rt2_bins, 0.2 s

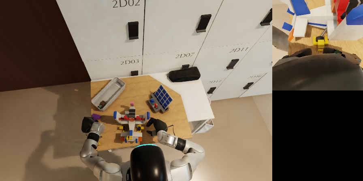R 262 -48 65, 7 75 -65, 100 -10 0, 22, tips -29 69 130, -28 97 125, -56 43 54. L 346 282 33, 47 -19 -86, 39 92 1, 13, tips 6 75 128, 2 92 130, 43 42 58. Camera -32 39 1115, 47 -3 -88, -7 -100 0

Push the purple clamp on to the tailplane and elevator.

0 128 128 128 128 128 128 181 128 128 128 128 128 128 128 128 128 125 125 141 129 129 117 255 128 128 128 128 128 128 128 128 128
